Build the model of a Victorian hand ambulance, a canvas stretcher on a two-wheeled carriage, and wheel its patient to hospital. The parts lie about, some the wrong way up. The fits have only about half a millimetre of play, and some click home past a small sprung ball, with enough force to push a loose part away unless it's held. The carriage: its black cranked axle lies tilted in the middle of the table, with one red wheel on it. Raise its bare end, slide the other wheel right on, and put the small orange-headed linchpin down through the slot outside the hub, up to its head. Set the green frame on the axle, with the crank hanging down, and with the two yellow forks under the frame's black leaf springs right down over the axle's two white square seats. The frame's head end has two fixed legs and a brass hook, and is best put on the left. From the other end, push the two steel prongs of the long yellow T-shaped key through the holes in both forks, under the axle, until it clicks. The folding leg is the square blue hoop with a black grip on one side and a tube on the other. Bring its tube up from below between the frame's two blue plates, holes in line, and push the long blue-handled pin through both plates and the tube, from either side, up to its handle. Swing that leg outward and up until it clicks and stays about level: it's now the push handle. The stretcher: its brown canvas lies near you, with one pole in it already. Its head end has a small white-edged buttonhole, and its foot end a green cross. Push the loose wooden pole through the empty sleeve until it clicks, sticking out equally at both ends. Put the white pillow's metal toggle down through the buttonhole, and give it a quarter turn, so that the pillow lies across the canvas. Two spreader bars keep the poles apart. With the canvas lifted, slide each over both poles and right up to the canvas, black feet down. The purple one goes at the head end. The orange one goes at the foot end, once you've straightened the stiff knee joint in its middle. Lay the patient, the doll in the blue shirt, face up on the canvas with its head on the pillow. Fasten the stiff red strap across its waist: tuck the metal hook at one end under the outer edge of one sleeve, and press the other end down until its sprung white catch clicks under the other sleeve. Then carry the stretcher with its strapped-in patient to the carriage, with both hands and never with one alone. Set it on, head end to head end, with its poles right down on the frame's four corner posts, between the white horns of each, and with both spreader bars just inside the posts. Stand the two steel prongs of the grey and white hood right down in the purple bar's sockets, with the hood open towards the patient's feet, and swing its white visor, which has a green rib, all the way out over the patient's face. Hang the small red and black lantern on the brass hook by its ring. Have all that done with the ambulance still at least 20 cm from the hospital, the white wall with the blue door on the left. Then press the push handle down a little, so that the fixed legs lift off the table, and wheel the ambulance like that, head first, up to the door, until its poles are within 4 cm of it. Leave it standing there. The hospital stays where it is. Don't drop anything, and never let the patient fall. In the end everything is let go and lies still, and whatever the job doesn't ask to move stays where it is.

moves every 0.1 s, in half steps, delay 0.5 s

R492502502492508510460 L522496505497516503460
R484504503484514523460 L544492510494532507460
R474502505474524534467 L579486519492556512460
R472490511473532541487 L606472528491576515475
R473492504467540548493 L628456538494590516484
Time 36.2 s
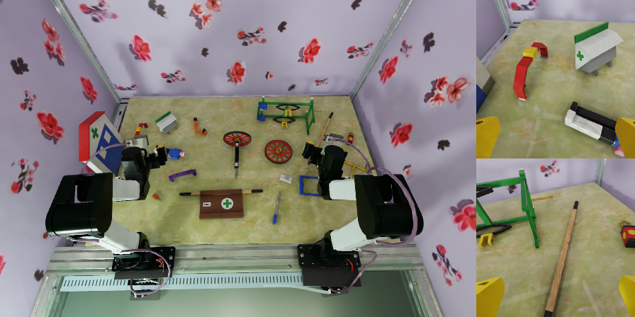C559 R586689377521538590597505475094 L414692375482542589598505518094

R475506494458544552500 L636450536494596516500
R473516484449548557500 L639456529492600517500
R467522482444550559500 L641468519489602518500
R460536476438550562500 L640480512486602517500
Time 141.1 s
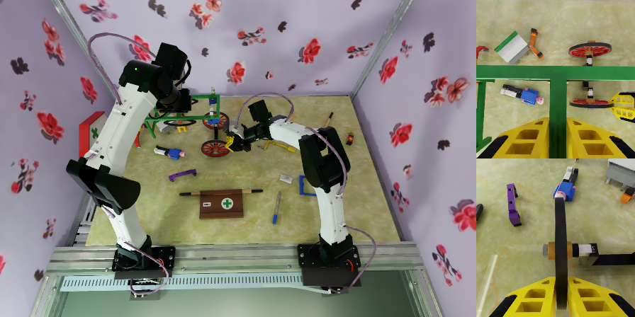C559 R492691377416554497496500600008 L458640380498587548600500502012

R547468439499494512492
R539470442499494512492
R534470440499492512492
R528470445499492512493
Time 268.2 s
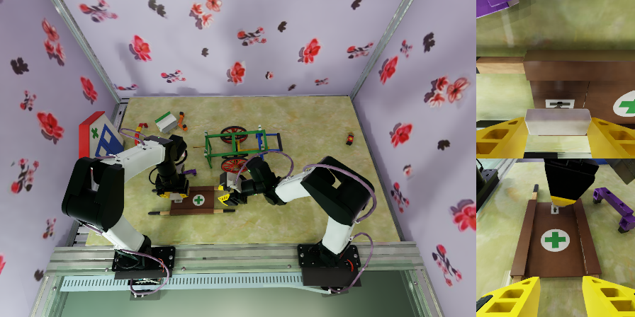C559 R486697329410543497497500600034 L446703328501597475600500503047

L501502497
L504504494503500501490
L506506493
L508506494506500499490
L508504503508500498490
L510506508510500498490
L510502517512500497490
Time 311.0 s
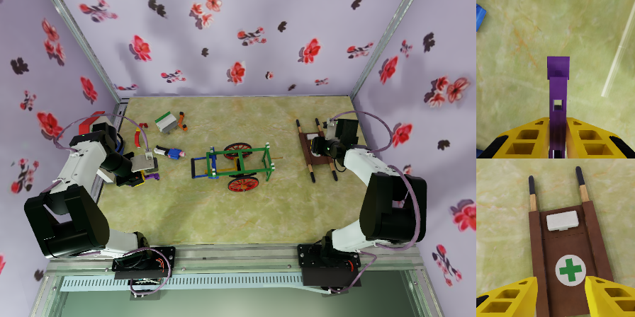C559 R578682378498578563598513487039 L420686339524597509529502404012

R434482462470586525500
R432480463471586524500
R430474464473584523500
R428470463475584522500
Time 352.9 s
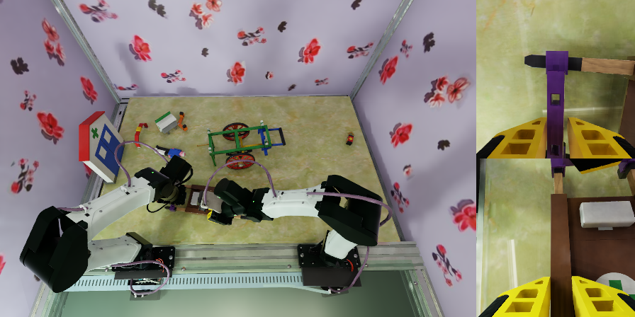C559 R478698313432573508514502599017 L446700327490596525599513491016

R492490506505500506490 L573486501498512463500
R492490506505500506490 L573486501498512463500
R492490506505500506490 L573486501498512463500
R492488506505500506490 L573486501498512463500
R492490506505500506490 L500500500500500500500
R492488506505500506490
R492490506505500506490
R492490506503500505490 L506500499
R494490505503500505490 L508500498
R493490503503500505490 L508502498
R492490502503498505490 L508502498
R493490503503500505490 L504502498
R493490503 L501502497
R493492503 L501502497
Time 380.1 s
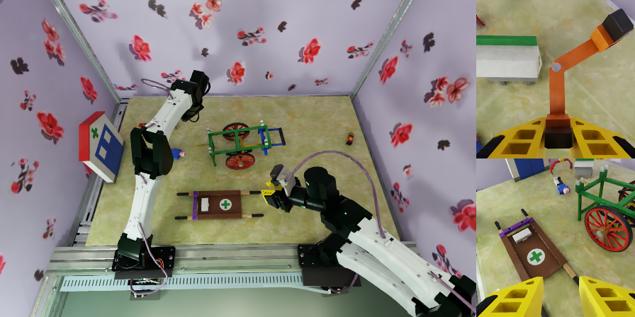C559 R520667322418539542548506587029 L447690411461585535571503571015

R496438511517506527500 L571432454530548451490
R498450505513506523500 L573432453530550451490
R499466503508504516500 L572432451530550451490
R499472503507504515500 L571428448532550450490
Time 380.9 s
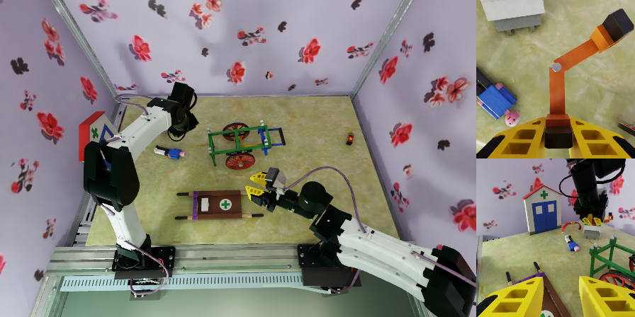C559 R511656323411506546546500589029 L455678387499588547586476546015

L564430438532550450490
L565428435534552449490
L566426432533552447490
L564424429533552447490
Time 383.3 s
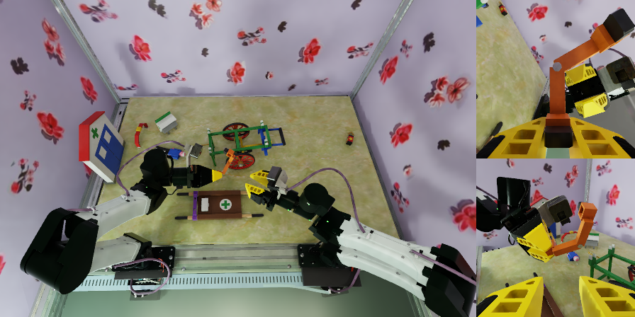C559 R511653323411500547547500589029 L492663328600504504506411455015

L496478462516514492490
L494480463515514493490
L496482467513512494490
L496484478512510497490
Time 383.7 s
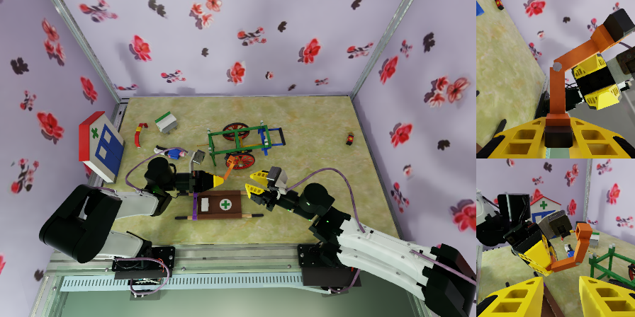C559 R511653323411501546546501589029 L492665328600501504503412452015

L498488486508506498490
L499496494
hold
L500506504
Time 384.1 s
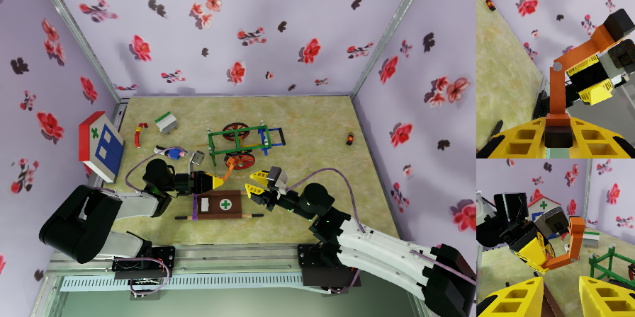C559 R511653323411501546546501589029 L492664325600499500499414448015

L500506504
L500506504
L500504504
L500504504
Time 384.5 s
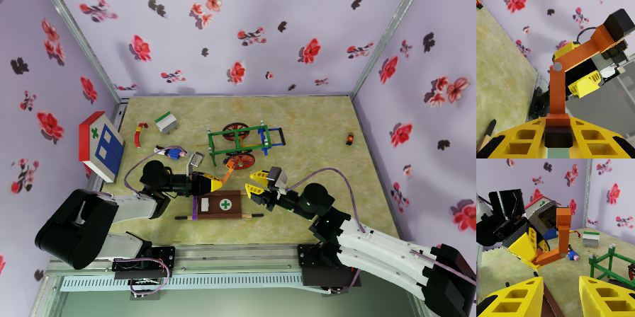C559 R511653323411501546546501589029 L492662323600498496496416445015

L500504504
L500504504
L501502502
L501500502
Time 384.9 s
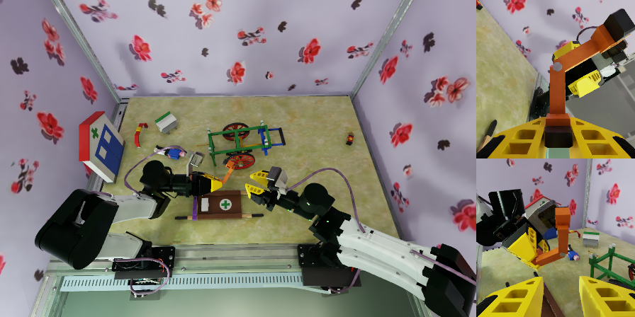C559 R511653323411501546546501589029 L492662323600498496496417444015

hold
hold
hold
hold
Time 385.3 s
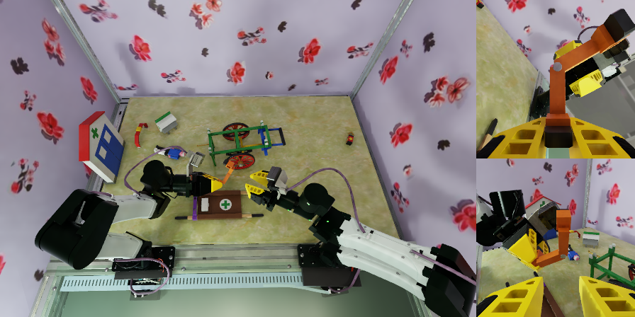C559 R511653323411501546546501589029 L492662323600499496497416445015

R482496513
R465494525
R465486525502500504500
R462466527504500509500
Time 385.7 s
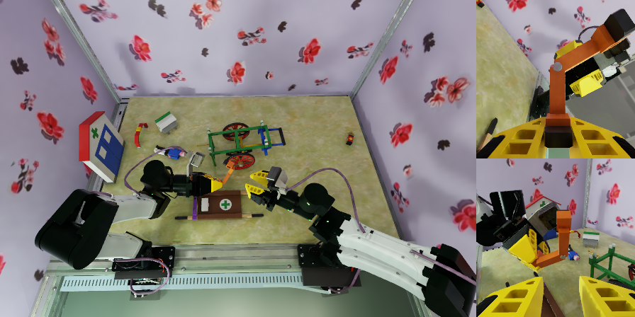C559 R510655323411502546546501589029 L492663323600499496497416446015

R463438526512502516500
R462428527514502520500
R464438523513502518500
R469446519510502517500
R471448518509502516500
R476448515509502514500
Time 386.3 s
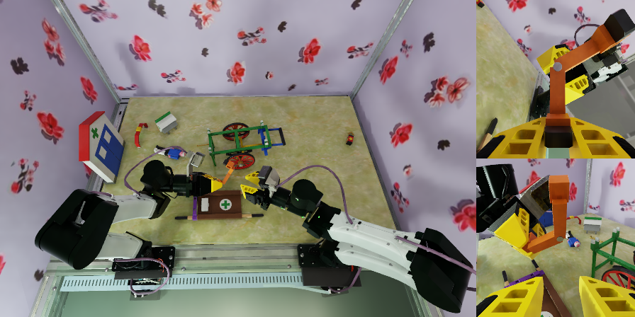C559 R506660326412509546547502588029 L492663323600499496497416446015

R476448515509502514500
R476452515509504514500
R472456515508504512500
R474458516508504512500
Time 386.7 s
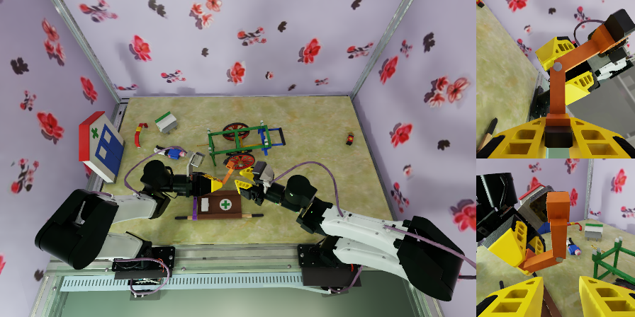C559 R502658329411507546546502589029 L492663323600499496497416446015

R480456514508504512500
R486456513508504512500
R487456510508504512500
R487458510508502512500
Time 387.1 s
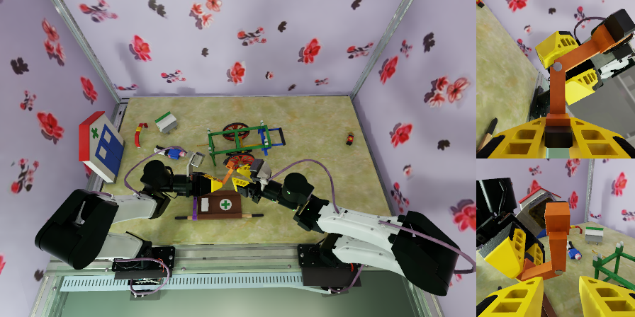C559 R500658330411506545546502589029 L492663323600499496497416446015

R487458510508502512500
R489460509508502512500
R490464507507502510500
R495478503503502507500
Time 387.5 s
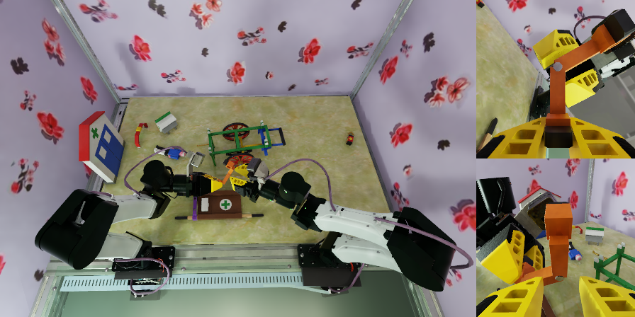C559 R499657330411506546546502589029 L492663323600499496497416446015

R496490502
hold
R501504502
hold
hold
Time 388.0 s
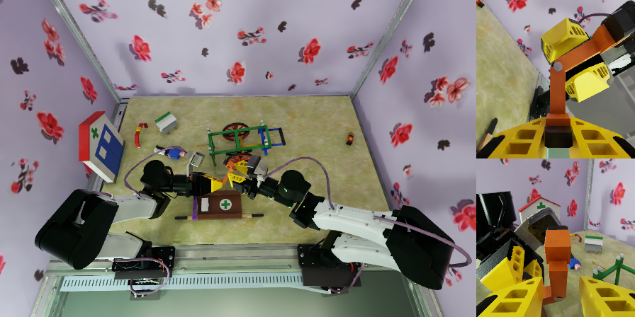C559 R498652331411500546546501589029 L492663323600499496497416446015

R500502500500500500470
R500502500500500500470
R501502502500500500488
R501502502500500500489
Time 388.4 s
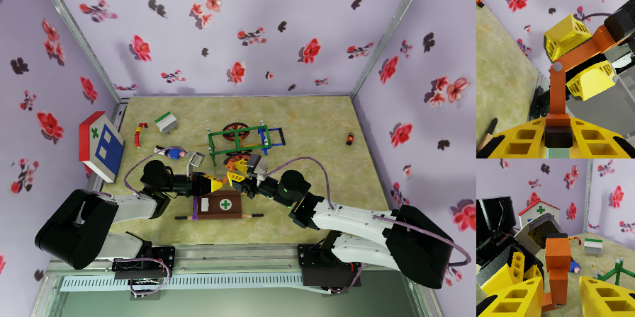C559 R497652331412500547547501588029 L492663323600499496497416446015

R501502502500500500489
hold
hold
hold
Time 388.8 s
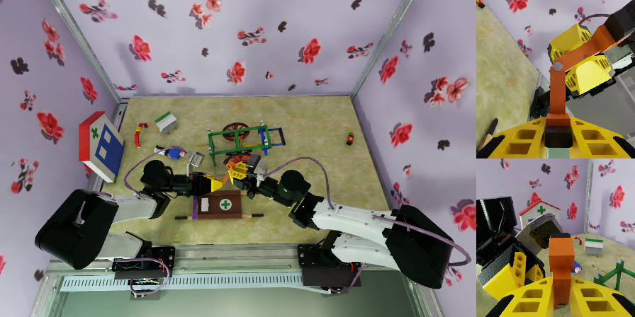C559 R497652331411499546546502589011 L492663323600499497497416446015

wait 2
R500502500491496504490
R503502501480494509490
R503502503467490515490
R503502505457486522490
R503502507452484524490
R503502507450484525490
R502500504448482526490
R502502504448482526490
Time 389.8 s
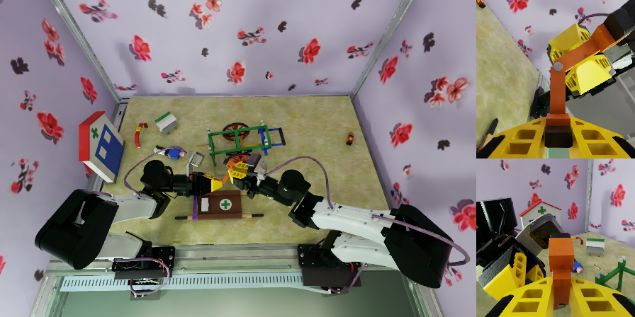C559 R497652332410499544544511589011 L492663323600499497497416446015

R502502504446482527490
R502502504446482527490
R502502504446482527490
R503502501446482527490
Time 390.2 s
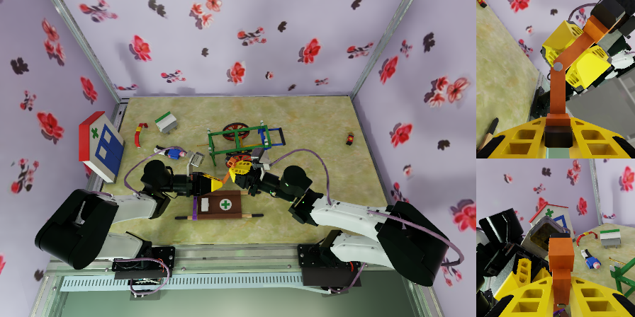C559 R498653333408498539536533587011 L492663323600499497498416446015

R503504501448482526490
R503504501448484526490
R503506501448484526490
R502506499450484525490
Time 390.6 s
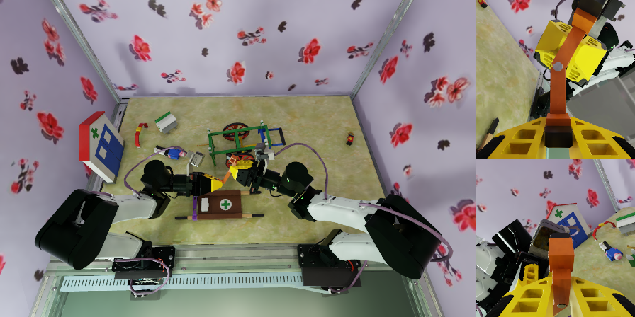C559 R498653334406495533524557579011 L492663323600499498498415447015

R504506498457486522490
R504504498464490517490
R505504496476494511490 L501500497
R504502494481496507490 L502500495
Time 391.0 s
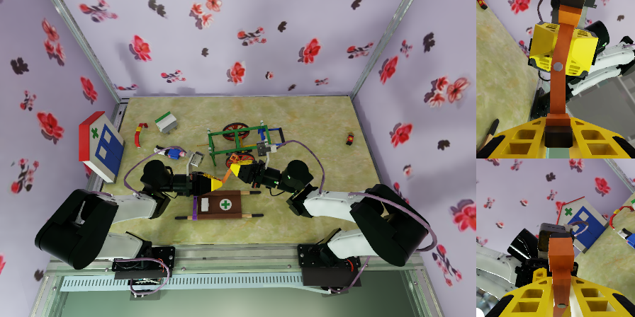C559 R498654336404490527510577563011 L492663324600499498498416446015

R503502492485496505490 L502500495
R504502494485496505490 L502500495505502497490
R504502494485496505490 L502500495
R504502494485496505490 L500500496
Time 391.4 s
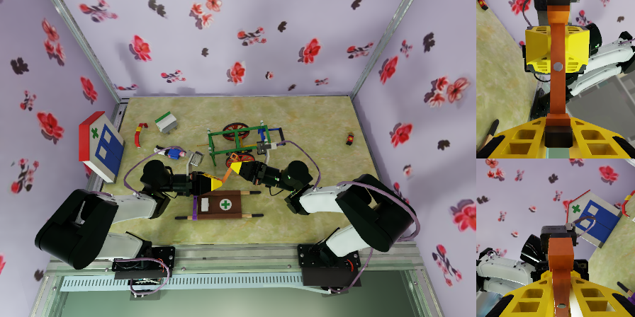C559 R498654336404486524500586552011 L492663324600499499498415447015

R503502492486496504490 L500500496
R502500495486496504490
R503500497488498503490
R501500497490498502490 L497500499506500499490
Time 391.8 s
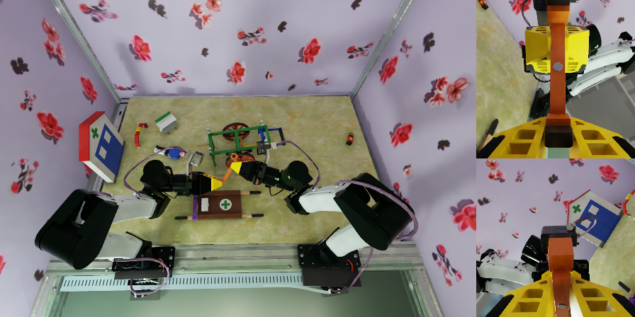C559 R498654336404485524500586551011 L492663324600499498498415448015

R501500497492498502490 L497500499506500499490
R500500500492498502490
R500500500494500501490
R500500500494500501514
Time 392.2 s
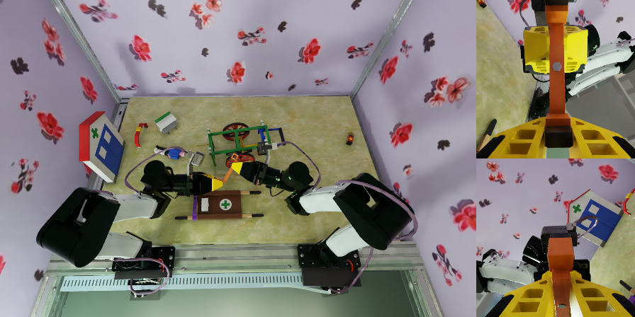C559 R499655336404485524499587549011 L492663323600498497497415448015

R500500500496500500509
R500502500499500498506
R500512504512506492500 L497510503486498504490
R499518507515508489500 L498510505482498504490
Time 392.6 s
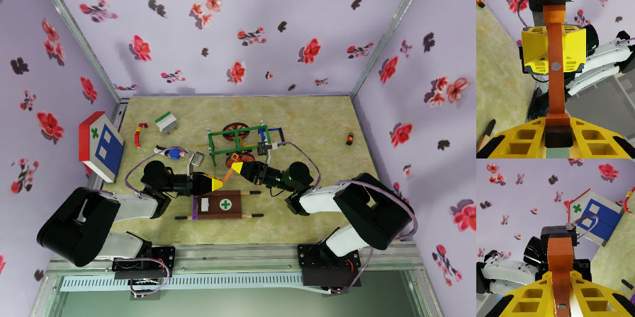C559 R499655336404485524498588548011 L492662323600498497497415448015

R500518509516508488500 L500510504480498505490
R500518509516508488500 L499510503480498505490
R496520502520508486500 L501510502482498504490
R493516494523508487500 L499508503486498504490
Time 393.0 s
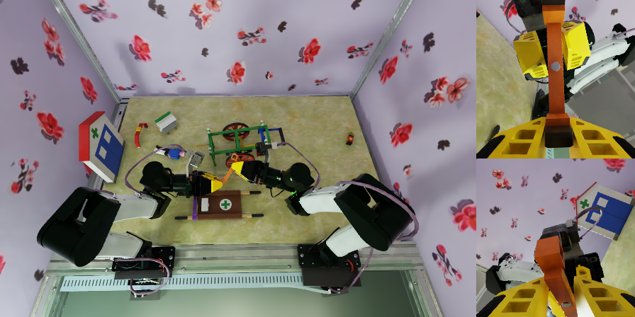C559 R499652334404482522492592539020 L492661323600496496495421439015

R491512489524508489500 L499504503492498502490
R493506490521506493500
R493504485523504494500
R492504484523504494500 L502496504
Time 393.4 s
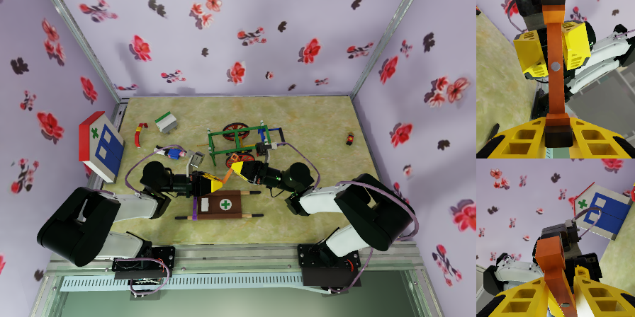C559 R498654335404484523495591540020 L492662323600497496496419442015

R490504478525502493500 L502496504
R491502480523500494500 L500496504
R495500485522500494500 L499496507
R499496487518500496500 L501496506
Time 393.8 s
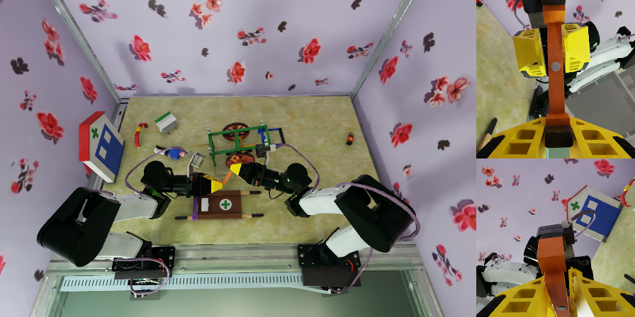C559 R498656335404487526500590544020 L492663322600498496496416446015

R499496489516500497500 L502496504
R499496489516498497500 L501496502
R499496489516498497500 L500496504
R499496489514498498500 L500496504
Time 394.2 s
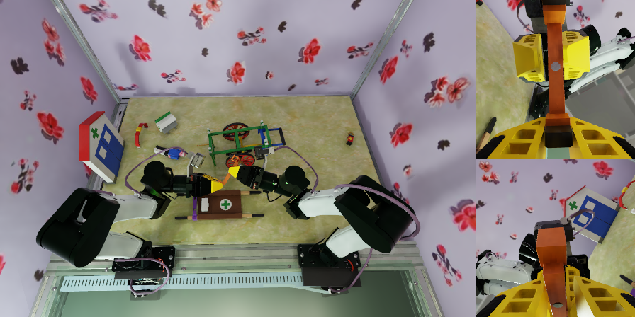C559 R496657334404488527502588547020 L492663322600498496496416446015

R498496490511498499500 L500496504
R498494492507498501500 L501498502
R500494496
R501494497
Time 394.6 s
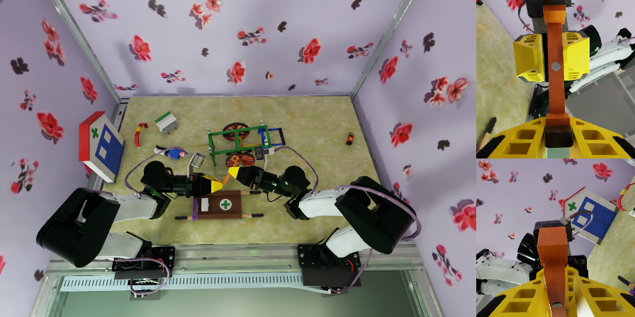C559 R497657333405488527503587549020 L492663322600498496496416446015

R499494498
R500494500
R500494500
R500494500
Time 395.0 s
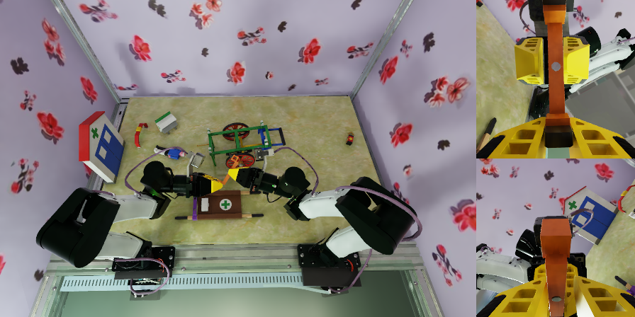C559 R496657332404489526504585553020 L492663322600498496496416446015

R500494500
R500496500
hold
hold
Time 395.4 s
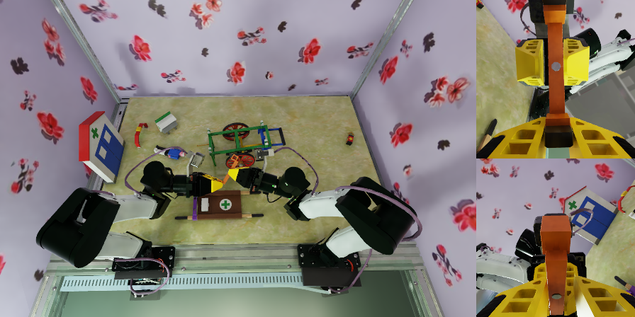C559 R496657332404488526504585553020 L492662323600498497496417445015

hold
R500500500498500501480
R500502500497500499480
R498504501497500499489
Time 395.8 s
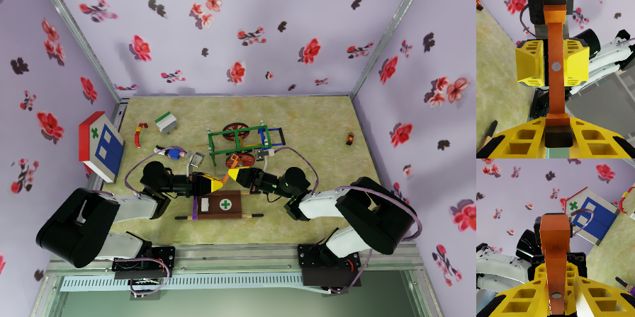C559 R496657332404487526504584554020 L492662323600498497496417444015

R498504501497500499489
R500504500497500499489
R498504501
R500504500
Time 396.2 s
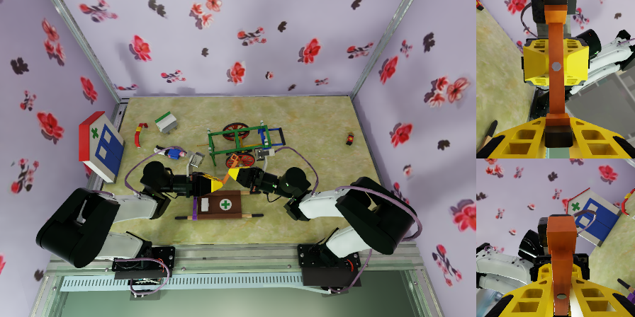C559 R496656332404486526503584554011 L492662323600498497496417444015

R500504500
R500504500
R500504500
R500504500
R500504500
R500504500
R500504500
R500504500
R500504500
R498504501
hold
L500502500498500501514
L500502500498500501512
L501502502498500501510
L500500500
L501500502
R501496502 L500500500
R501496502
R501496502
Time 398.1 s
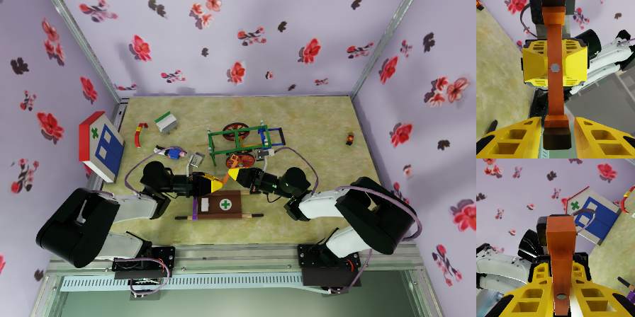C559 R496657332404488526503585552011 L492662323600498497497417445026

R501496502 L470498503
R501496502 L442500503
R501496502 L434518495513494505500
R500494500 L445536477524492509500
